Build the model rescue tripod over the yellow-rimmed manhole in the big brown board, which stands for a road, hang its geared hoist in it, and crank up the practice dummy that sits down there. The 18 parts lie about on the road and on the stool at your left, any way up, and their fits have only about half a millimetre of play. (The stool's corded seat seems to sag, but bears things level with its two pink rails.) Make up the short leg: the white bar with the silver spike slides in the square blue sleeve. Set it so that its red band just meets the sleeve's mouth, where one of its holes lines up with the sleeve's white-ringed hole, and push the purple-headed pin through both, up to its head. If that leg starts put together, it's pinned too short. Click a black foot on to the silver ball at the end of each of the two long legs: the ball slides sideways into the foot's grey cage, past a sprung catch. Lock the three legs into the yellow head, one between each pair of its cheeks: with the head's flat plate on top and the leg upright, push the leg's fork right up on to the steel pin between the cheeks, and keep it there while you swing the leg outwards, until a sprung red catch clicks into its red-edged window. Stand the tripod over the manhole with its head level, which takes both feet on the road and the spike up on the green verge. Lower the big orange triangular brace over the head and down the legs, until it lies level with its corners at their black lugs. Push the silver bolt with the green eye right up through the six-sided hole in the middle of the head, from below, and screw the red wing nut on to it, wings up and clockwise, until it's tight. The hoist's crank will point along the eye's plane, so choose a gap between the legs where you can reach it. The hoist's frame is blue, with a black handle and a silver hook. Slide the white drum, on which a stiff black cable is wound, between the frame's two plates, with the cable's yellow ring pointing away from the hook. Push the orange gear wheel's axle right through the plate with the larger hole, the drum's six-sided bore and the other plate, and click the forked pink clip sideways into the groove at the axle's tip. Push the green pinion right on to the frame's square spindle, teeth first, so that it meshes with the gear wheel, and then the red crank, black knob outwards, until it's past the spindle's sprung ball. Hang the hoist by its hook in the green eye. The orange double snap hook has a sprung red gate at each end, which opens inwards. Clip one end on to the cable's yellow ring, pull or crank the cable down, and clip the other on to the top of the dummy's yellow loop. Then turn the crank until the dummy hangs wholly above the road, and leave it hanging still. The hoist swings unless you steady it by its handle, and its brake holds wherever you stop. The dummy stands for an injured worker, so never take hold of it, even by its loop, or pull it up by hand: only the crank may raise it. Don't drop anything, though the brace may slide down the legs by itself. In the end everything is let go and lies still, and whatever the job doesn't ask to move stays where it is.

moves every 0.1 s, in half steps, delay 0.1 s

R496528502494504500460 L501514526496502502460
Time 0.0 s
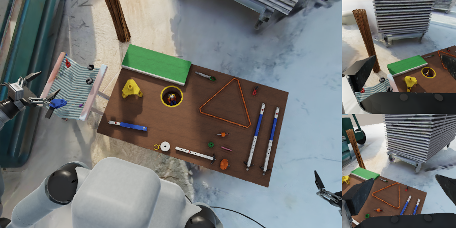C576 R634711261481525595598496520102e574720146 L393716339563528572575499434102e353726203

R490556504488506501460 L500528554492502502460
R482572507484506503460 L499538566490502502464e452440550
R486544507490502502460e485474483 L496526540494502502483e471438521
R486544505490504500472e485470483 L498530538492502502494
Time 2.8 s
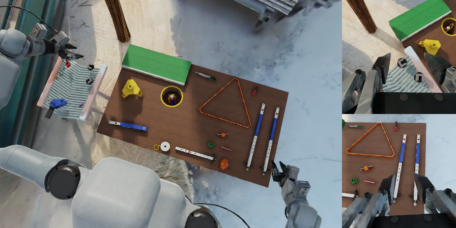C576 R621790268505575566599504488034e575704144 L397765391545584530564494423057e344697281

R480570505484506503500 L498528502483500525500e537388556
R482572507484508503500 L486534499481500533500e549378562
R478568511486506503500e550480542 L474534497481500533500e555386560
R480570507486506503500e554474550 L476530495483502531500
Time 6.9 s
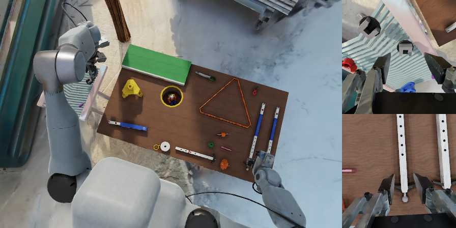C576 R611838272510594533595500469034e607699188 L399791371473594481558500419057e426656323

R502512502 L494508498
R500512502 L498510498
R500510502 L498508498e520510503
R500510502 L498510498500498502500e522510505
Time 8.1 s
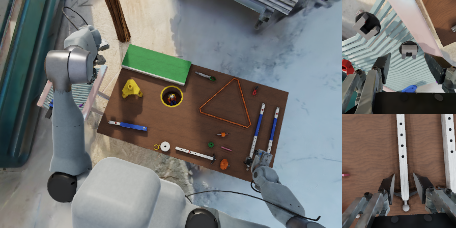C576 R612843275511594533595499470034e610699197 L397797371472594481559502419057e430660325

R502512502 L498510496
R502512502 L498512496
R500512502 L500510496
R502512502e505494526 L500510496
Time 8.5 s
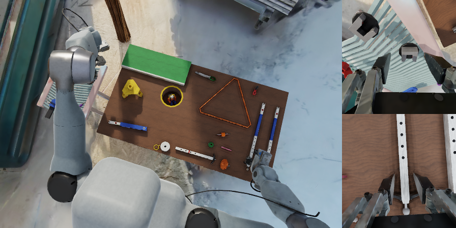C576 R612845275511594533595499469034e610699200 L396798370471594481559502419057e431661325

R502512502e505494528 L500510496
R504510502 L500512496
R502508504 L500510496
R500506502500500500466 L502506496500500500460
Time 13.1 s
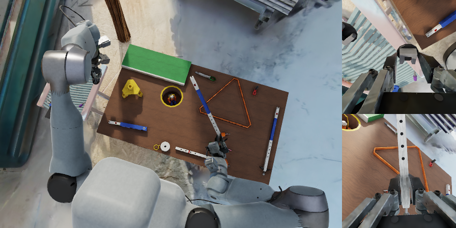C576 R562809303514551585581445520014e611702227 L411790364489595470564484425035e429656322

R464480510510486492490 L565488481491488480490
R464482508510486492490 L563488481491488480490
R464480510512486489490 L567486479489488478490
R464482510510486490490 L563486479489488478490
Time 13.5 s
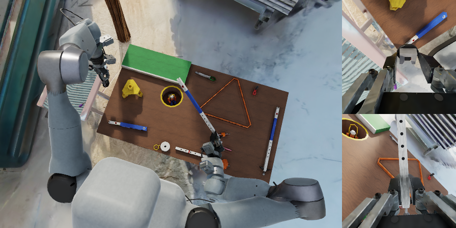C576 R555804305508543590574438524014e610704234 L424788359506593463567469432035e427655322

R466482510510486490490 L563488481491488480490
R466478512512486489490 L567488477489488478490
R468482509512486491490 L565488475489490478490
R470482507512486491490 L563490475489488480490
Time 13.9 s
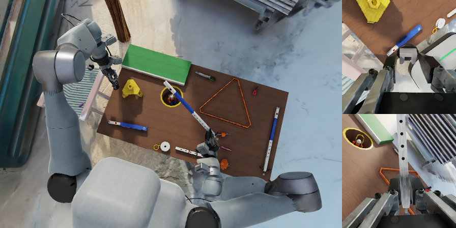C576 R547800308500535594567430526014e608707239 L439785354524587457565453441035e424656323

R470482507512486489490 L567488473489488480490e496506502
R470484507510488490490e498512500 L565490473489488480490e496506504
R468482507510486490490e500512496 L563490475489490480490
R470480509512486489490 L567488473487488479490
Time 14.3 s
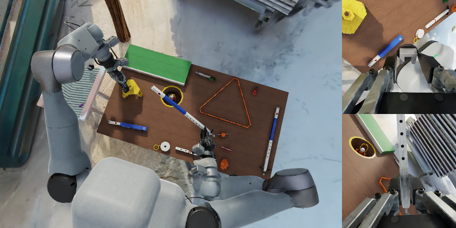C576 R541796309493528596558423527014e607708241 L453783349540579454562439450035e422658324

R472480509512488489490 L565488473487488479490
R470480509512486489490 L563490473487490479490
R466480510512486491490e500506500 L567488473487490479490
R470480509512486491490e500508496 L565488473489488480490
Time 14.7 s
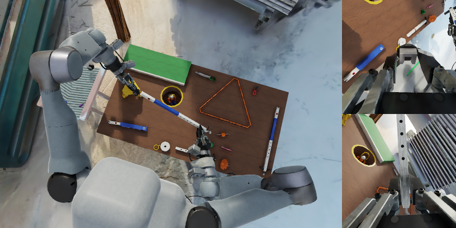C576 R535793311486522596551418526014e607709243 L465781345553569451556428459035e420660325

R472480507512488489490 L565488473489488478490
R472480509512486489490 L567488471489490478490
R470480509512486491490 L563490473487490481490
R472480507512488489490e500502502 L565488473487490479490
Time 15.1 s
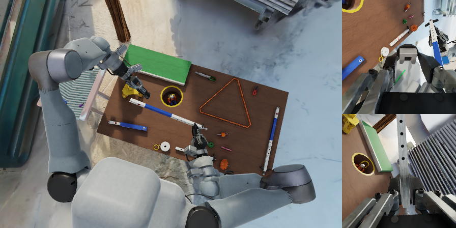C576 R529789312478516596543413524014e606710244 L478779340566557451548418469035e418663326

R468478505514486489490e500504498 L567488473487488479490
R472480507512488491490 L563488471489490480490
R474482507512488489490 L563488471489490478490
R468476505514486489490 L567486473487488479490e478534511
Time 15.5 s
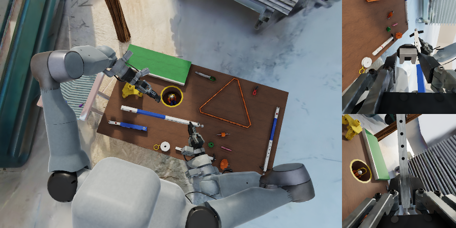C576 R522784313468509594534408520014e606710246 L493776335579541454535409480035e416669328

R470480505512486491490 L563490473487490481490e476536511
R470480505512486491490e500496504 L565486473489490478490
R470480503514486489490e500496500 L569486473489490476490
R474478505514488489490 L563488471487490479490
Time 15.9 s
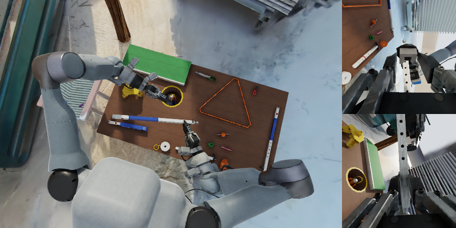C576 R516780314459504591526405515014e605708248 L507774331587525458522403489035e413676330

R472480503512486489490 L563488473487490481490e474552509
R470478503512486491490 L565486473487490481490e468558509
R474482503512488491490 L561482477489490478490
R484488503508492494490 L539488482493494486490
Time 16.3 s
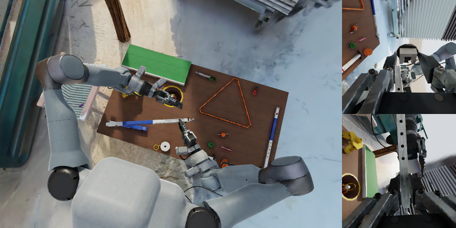C576 R510777314452500587519402510014e604707250 L519772326592510463510401497035e410685332

R480486503510490494490e502496498 L514496491496498496490e480522501
R474482501512488491490e500496500 L504496498e474516497
R478480505512490491490 L500494500
R486486503508494496490 L500496498
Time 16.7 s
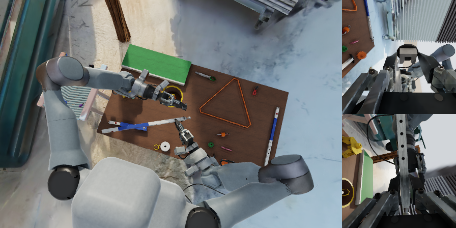C576 R506774314446497584514401505014e604706252 L520772326593509463509400498035e408688332

R488490503506494496490
R486490501506494496490
R486490503508494496490 Le482512497
R488492501506494496490 Le478512497
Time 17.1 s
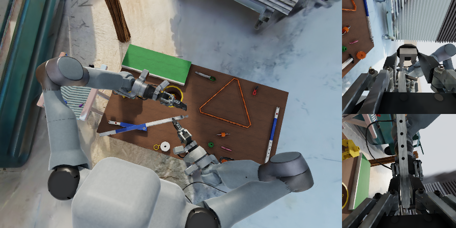C576 R504772314442495581511401502014e603705253 L520772325592509463509400498035e407689332

R490492502506496496490e502496496
R490492502504496496490e504498494
R492492502504496498490
R492488502506496498490
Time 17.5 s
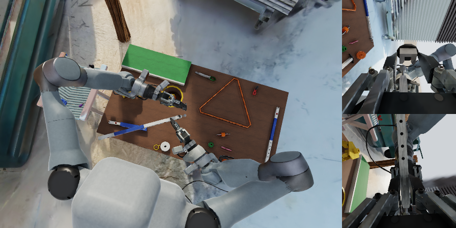C576 R501771314439495579508400499014e603704254 L520772326593509463509400498035e405690332

R494492500
R498494502 Le490508498
Le490508498
hold
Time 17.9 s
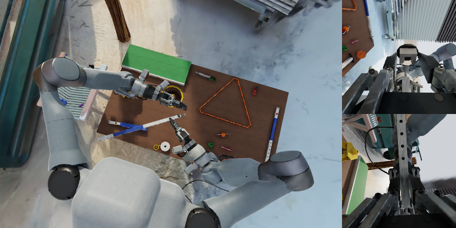C576 R501771315439494579507400498014e603704254 L520772326593509463509400498035e404690332

hold
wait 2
L502502496498502500490
L504504492
L504502496
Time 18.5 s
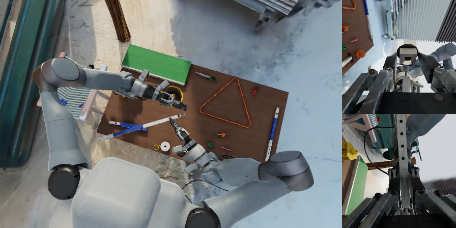C576 R501770315438494579507400498014e603703254 L520772324592509462509400499035e404691332

L502500496500502500490
L504500492
L504500494
L502500492
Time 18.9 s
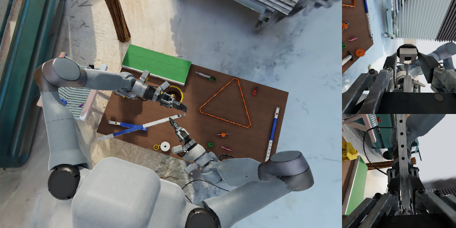C576 R501770315438494579507400498014e603703254 L520772323592509461509400499035e404691332

L502500492e488506499
L502500492e488508499
hold
hold
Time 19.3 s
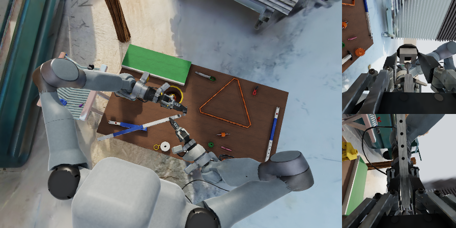C576 R501770315438494579507400498014e603703254 L520772322592509461509400499035e403692332

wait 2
L498498502
L498496504
L498496504
hold
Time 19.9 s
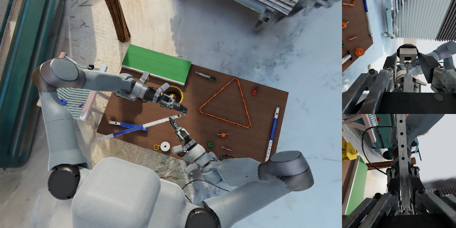C576 R501770315438494579507400498014e603703254 L520772322592509461509400499035e403692331

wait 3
L500500496
L500500492
L499502488
L499502488
L499500488
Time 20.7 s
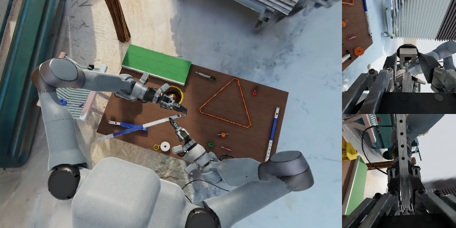C576 R501770315438494579507400498014e603703254 L520772321592508461509400499035e402692331

L499500488
L499500488
L499502488e486506497
L499500488e484508497
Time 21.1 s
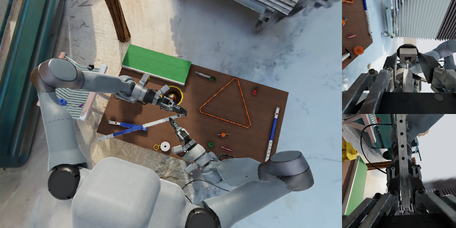C576 R501770315438494578507400498014e603703254 L520772319592509462509400499035e401692331

L501500486
L500500500
L500500500
hold
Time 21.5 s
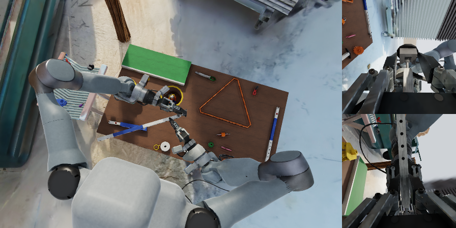C576 R501770315438493578507400498014e603703254 L520772319592508461509400499035e400692331

hold
hold
L502502502502498500490
hold
hold
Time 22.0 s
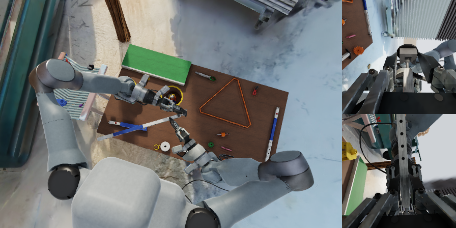C576 R501770315439494579507400498014e603703254 L520772319592509462509400498035e400692331

L502500502
L502500500
L502500498
L502500492
L499500488
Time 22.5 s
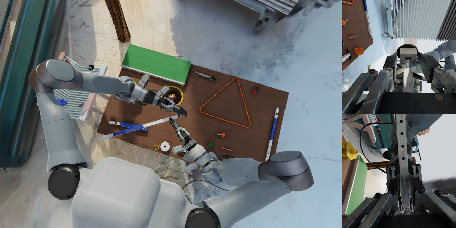C576 R501770315439494579507400498014e603703254 L520772318592509463509400498035e399693331

L500500490e486506497
L500500500
L500500500
hold
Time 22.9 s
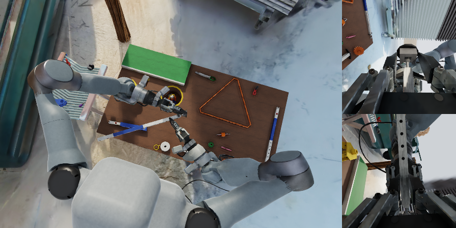C576 R501770315438494579507400498014e603703254 L520772318592509462509400498035e398693330

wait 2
L500500496
L500500492
L501500488
L501500486
L500500490
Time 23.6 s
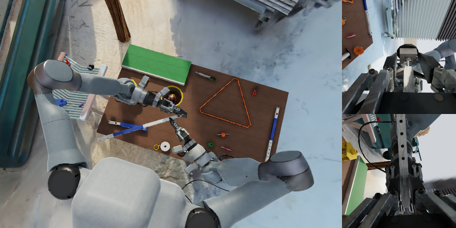C576 R501770315438494579507400498014e603703254 L520772317592509462509400498035e398693330

L500500494
L500500494
L500500494
L500500494
L500500496
L500500500
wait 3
L500500500500500500516
L500500500500500500516
L500500500500500500514
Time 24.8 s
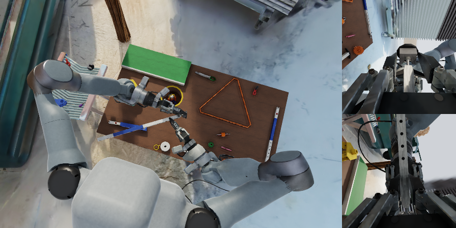C576 R501770315438494579507400498014e603703254 L520772316592509462509400498047e398693330

L500500500500500500505
hold
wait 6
L473498513
L445496524
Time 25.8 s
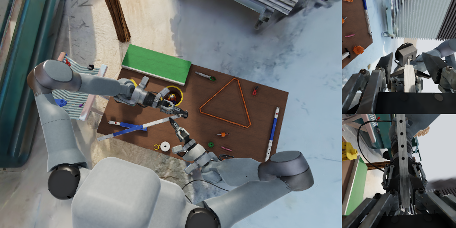C576 R501770315438494579507400498014e603703254 L518772316592508461508400499050e396693329

L436496537
L438498539506494502500
L438500541508492502500
L440498539508494502500
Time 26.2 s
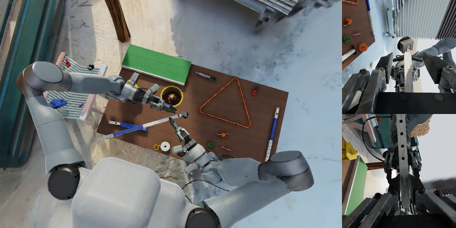C576 R501770315438494579507400498014e603703254 L504771323593510464509401496050e387691326

R508514502490502500490 L440498539508494502500
R516526505482504499490 L436498543508492502500
R516528505480504499490 L438502541506492502500
R520530505476506501490 L465500526504496502500
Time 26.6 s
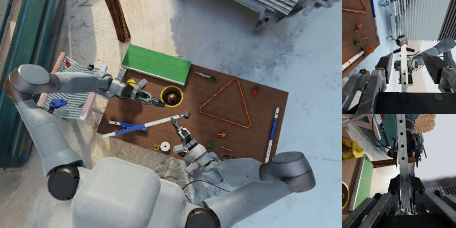C576 R504776316441504581507401510014e604700252 L493772330594513469511401492050e382688323

R524538507472508499490 L489500513e508486502
R526540507472508499490 L498498504e516486507
R524538507472508499490 L498500504
R526540507470508499490 L500500506
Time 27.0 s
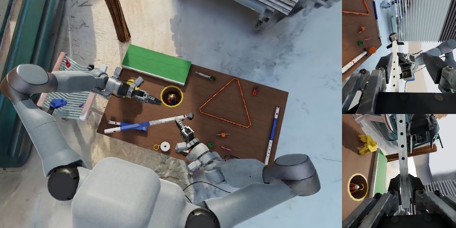C576 R509784317446520582507404528014e604696250 L492772330594513468511401492050e382687322

R524538507470506499490 L500498506
R524538509472506499490 L500498506
R524536509472508499490 L500498506e514490505
R526538509472508499490e503482486 L500500506e516488507
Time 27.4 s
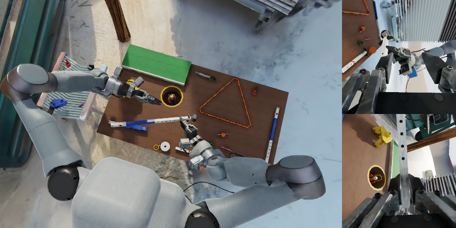C576 R515793319450538578508412547014e605691248 L492771330594513469511401492050e382686323

R524538509472506499490e503484486 L500500504
R527538513472508499490 L498500506
R529536515472508499490 L500498506
R527536513472506499490 L500500504
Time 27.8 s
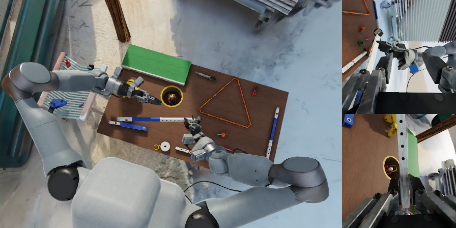C576 R521802320455555571511425565014e605688248 L492771330594513468511401492050e384685323

R527536515474506499490 L500500504
R527538517474508497490 L500498504
R527540515472508497490 L500498504
R527538515472506499490 L500498504e510492504
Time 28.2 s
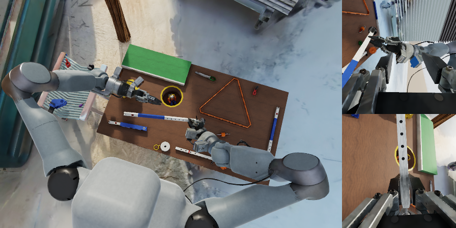C576 R527812321459571558516443581014e603685251 L492771330594513469511401492050e384685323

R529538517474506499490e493498516 L500500504e510492504
R531538519474508497490e491502520
R529540517472508497490 L498500504
R529540517472506497490 L500498504
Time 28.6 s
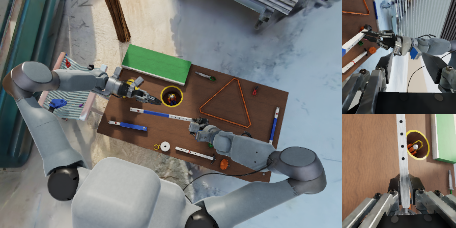C576 R532819322463581546519459589014e600684255 L492772330594513468511401492050e385685324

R531542517472506497490 L500498504
R531542517472508497490 L500498504
R531542517472508499490 L500498504
R531538517476508499490 L500500504
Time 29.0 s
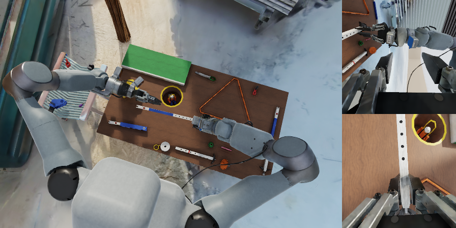C576 R537828323465589529524479595014e596685263 L492771330594513469511401492050e385684324

R527532517480506497490
R521526513484504497490
R512516509492502498490e494516510
R510514506492502500490e498516506
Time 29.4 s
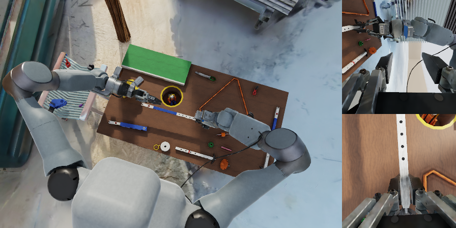C576 R541833326467592520526489596014e593688268 L492771330594513469511401491050e385684324

R508514504490504500490
R510514508492504498490
R506510506494502498490
R506510504494502500490
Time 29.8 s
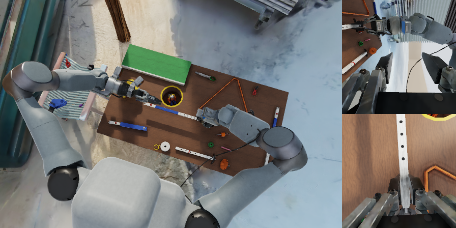C576 R543835326468594515529495596014e592690270 L492771331594513469511401491050e385684324

R506510506494502500490
R506510506494500500490
R502508504494500500490
R502504504
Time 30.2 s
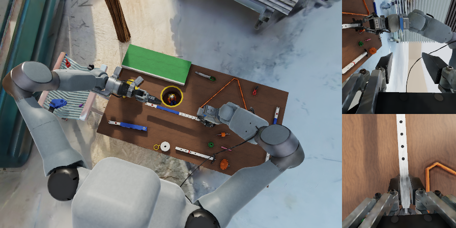C576 R544837326468594510529499596014e591691272 L492771331594513469511401491050e385684324

hold
hold
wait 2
R498506500
R498512500498500498490
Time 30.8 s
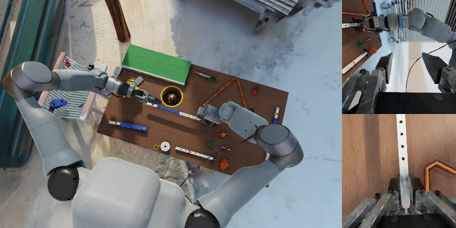C576 R544838326468594510530500596014e590692273 L492771331594513469511401491050e385684324

R498514500
R498514502
R500514502500500498490
R498514502
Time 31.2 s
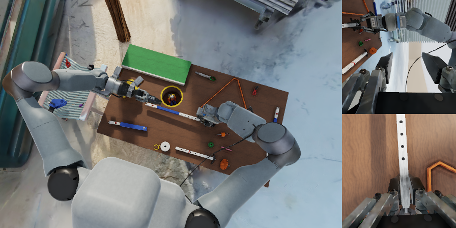C576 R544840326469595509529500596014e589694274 L492771331594513469511401491050e385684324

R498510502
R500510500500502498490
R500512502
R498512502
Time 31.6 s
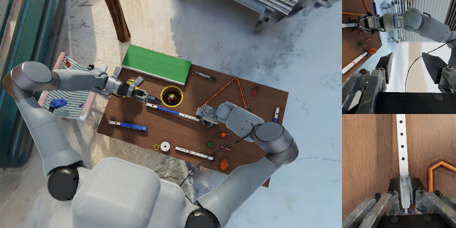C576 R544842326470595509530500595014e588695275 L492771331594513469511401491050e385684324

R500512502
R500510502
R500510502
R502510500
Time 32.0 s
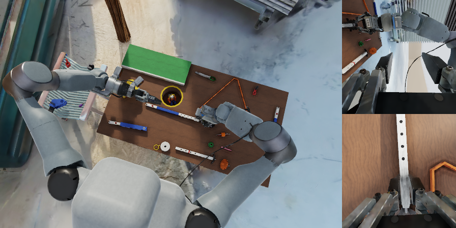C576 R543844327470595509530500595014e588697275 L492771331594513469511401491050e385684324

R500500500
R500500500
R500498500
hold
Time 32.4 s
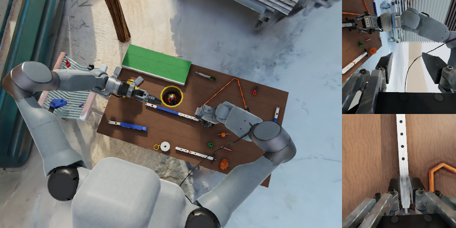C576 R543844327470595509530500595014e588697276 L492771331594513469511401491050e385684324

hold
R500500498500500500516
R500500498500500500516
R500500498500500500514
